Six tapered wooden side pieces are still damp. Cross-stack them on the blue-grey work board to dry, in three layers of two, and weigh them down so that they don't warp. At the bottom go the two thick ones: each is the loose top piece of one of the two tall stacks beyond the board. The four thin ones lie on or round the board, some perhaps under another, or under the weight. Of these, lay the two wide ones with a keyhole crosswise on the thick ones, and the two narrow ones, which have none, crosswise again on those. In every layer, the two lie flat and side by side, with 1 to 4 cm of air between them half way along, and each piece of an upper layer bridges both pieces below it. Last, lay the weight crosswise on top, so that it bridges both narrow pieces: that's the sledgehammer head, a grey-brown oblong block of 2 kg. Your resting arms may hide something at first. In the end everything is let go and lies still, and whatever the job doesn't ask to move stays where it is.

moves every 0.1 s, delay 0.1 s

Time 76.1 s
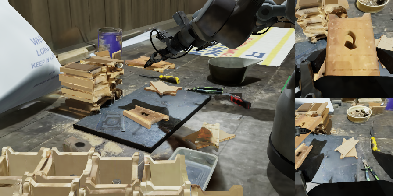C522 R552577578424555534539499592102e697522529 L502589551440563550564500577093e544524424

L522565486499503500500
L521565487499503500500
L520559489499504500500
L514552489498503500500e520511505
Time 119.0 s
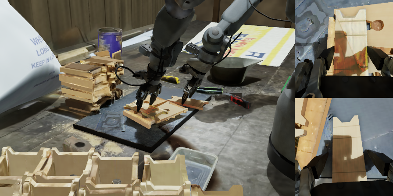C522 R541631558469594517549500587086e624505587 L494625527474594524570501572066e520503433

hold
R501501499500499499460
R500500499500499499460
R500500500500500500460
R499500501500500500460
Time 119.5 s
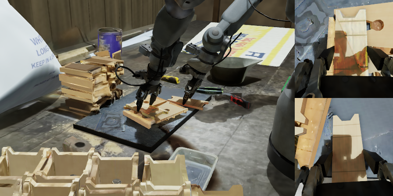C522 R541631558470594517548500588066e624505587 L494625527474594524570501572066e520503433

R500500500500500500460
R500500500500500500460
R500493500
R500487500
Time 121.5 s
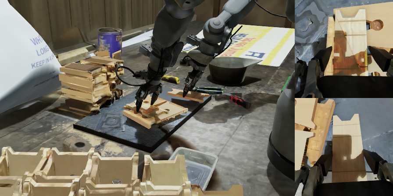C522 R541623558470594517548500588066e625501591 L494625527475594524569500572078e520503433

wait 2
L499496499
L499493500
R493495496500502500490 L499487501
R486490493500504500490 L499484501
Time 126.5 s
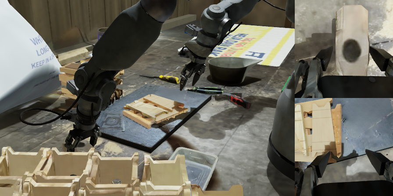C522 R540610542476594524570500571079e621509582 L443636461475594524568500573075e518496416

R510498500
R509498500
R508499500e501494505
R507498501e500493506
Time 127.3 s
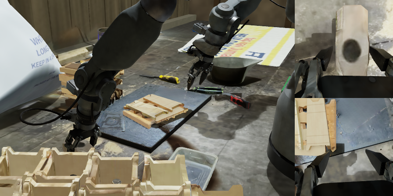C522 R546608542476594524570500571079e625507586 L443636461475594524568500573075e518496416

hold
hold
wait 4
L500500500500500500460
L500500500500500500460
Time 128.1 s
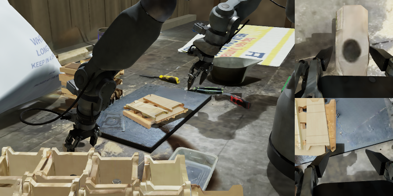C522 R546608542476594524570500571079e625507586 L443636461475594524568500573070e518496416

L500500500500500500460
L500500499499500501460
L500500499500500501460
L500500500500500500460
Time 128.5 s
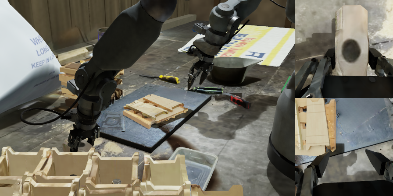C522 R546608542476594524570500571079e625507586 L443636461474594524568500573052e518496415

L500498500
L500496499
L500497500
L498497500
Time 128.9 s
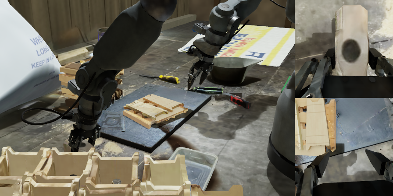C522 R546608542476594524570500571079e625507586 L444636461475594523568500573052e518496415

L497495501
L497494501
L496494501
L494494502
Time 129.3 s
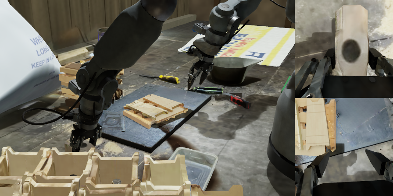C522 R546608542476594524570500571079e625507586 L445636461475594523568500573052e518495414

L493493502
L493492502
L493492502
L492492502
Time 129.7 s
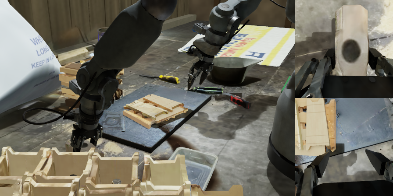C522 R546608542476594524570500571079e625507586 L446635460476594523569500573052e518495414

L491493503
L490493503
L490493503
L491493504
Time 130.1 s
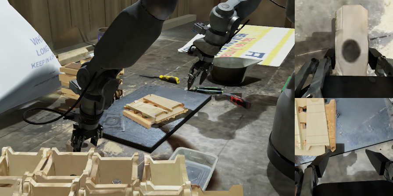C522 R546608542476594524570500571079e625507586 L446635460476594523569500573052e518495413

L491493504
L491493504
L491493504
L491493504
L491493504
L493494504
L495496502
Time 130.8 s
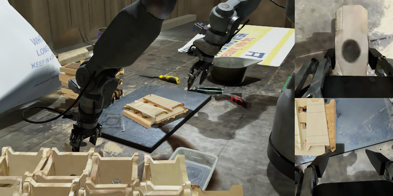C522 R546608542476594524570500571079e625507586 L445634461475594523569500573052e517495413

L497498501
L498498501
L498498501
L498498501
L498498501
L498498501
L498499501
L498499502
L498499502
L499499502
L499499503
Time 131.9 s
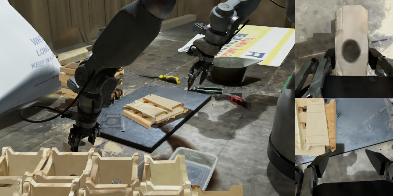C522 R546608542476594524570500571079e625507586 L444634460475594523568500573052e517494413

L500499502
L500499502
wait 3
L499488501
L500478501
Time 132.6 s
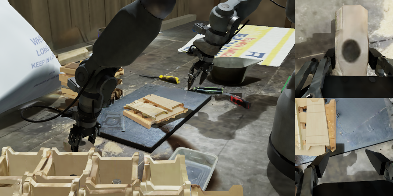C522 R546608542476594524570500571079e625507586 L444633461475594523568500573052e517493413

L509474513500509500490
L520476527501517500490
L530484536501519499490
L533490537501519498490
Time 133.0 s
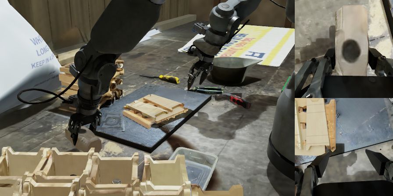C522 R546608542476594524570500571079e625507586 L447624465477594526577502563052e515486407

L523495524500513499490
L518494520500512500490
L521493522500515500490
L520495521500512499490
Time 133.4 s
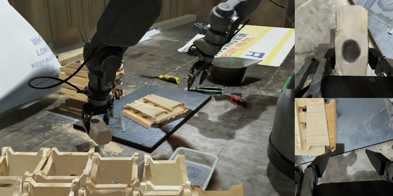C522 R546608542476594524570500571079e625507586 L456621475483594530589501546052e513483408

L522495525501513499490
L524494527500516500490
L520495521500512499490
L521495525500513499490
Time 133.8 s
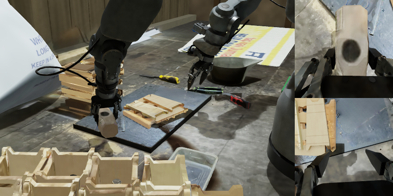C522 R546608542476594524570500571079e625507586 L464618485490594533596500528052e512481410

L524494527500516500490
L520495521500513500490e499500507
L522495525501513499490e499502508
L524495527500515499490
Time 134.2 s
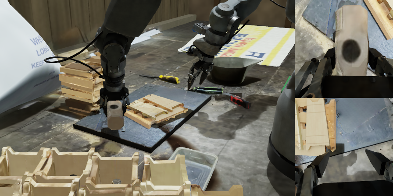C522 R546608542476594524570500571079e625507586 L470616493495594534599501511052e510479414

L521496523500512499490
L522495527501513499490
L524496527500515499490
L520498519500512499490
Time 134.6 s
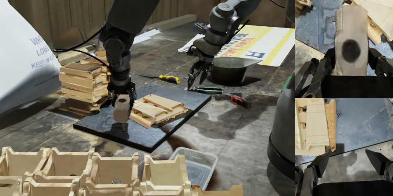C522 R546608542476594524570500571079e625507586 L479614503503594534600500490052e509479419

L522497523500513499490
L523497524500515500490
L519498521500512500490e500503515
L522498524500513499490
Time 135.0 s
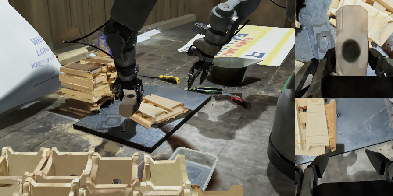C522 R546608542476594524570500571079e625507586 L485613510509594533597500474052e508478426

L524499526500515499490
L521500522500512499490
L523500524500513500490
L522501524500515500490
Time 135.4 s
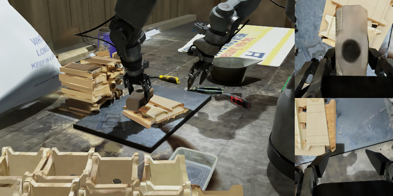C522 R546608542476594524570500571079e625507586 L494612520515594531589500455052e508479434

L519502519500512500490
L521502523500512499490
L521505521499514500490
L518505519499512500490e507509522
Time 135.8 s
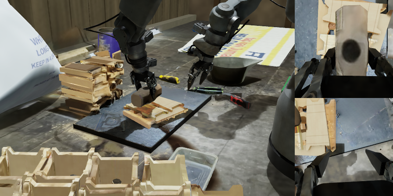C522 R546608542476594524570500571079e625507586 L500613528520594529581500441052e509480442

L515510514500508499490e508514516
L510516508500504499490
L507518503499503500490
L508514503499503499490
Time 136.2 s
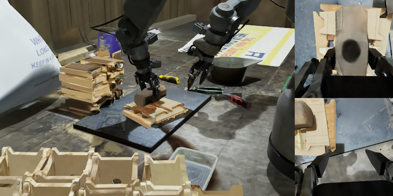C522 R546608542476594524570500571079e625507586 L504616533523594526574501433052e512484449

L509512503
L508511502499502500490
L508510501499503500490
L507508501
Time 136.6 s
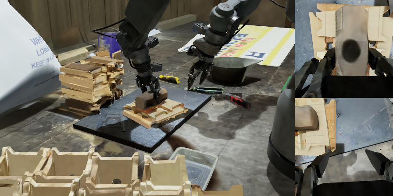C522 R546608542476594524570500571079e625507586 L505620534523594525573501431052e514487452

L507507500
L507507497
L509508496e503508495
L509506497e502508495
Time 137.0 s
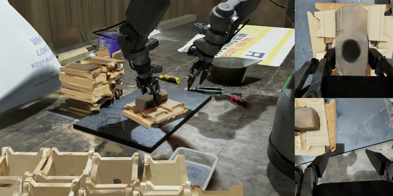C522 R546608542476594524570500571079e625507586 L505621534524594525572501430052e514488453

L509506497
L509506497
L509506497
L509506497
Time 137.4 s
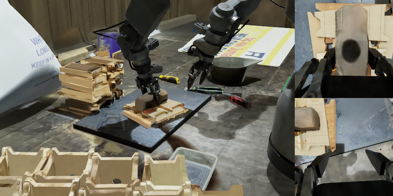C522 R546608542476594524570500571079e625507586 L505621534523594526572501430052e515489452

L509506497
L508505497
L508505497
L507505497
L507505497
L507504497
L507504497
L507505497
L507505497
L507504497
L507504497
L507505497
L507505497499500499540
L507504497499500499540
L507504497499500499540
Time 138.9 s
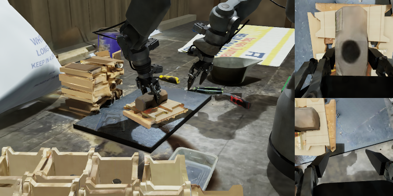C522 R546608542476594524570500571079e625507586 L506621535524594526572501430064e515489452

L502504495499500500528
L500504495499500500514
L500504495499500500506
L500504494
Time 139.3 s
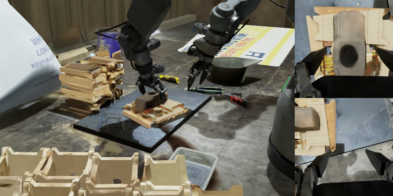C522 R546608542476594524570500571079e625507586 L507621535524593526572501430100e515489453

L501504494
L501504495
L500504495
L500491495
L500478494
L499459495
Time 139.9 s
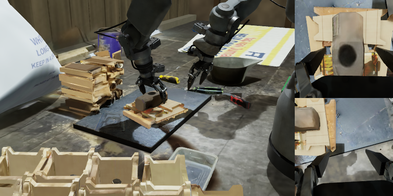C522 R546608542476594524570500571079e625507586 L507617535524594526572500431101e513486450

L500448496
L496443492
L492445488e488471468
L494469488e494486478
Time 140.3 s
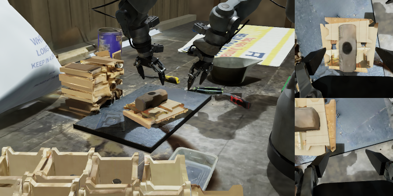C522 R546608542476594524570500571079e625507586 L505598533524594526572500430101e508475443

L500491495
L504504496
L501505495
L501505494
